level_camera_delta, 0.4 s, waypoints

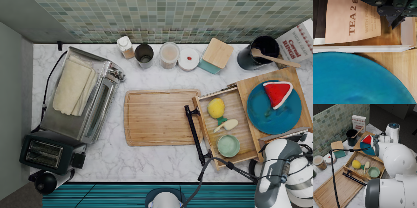R 499 910 -167, 1 100 -2, -97 0 -24, 0. Camera 1071, -1 100 4, 100 1 0

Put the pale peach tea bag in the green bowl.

R497516504502501501500
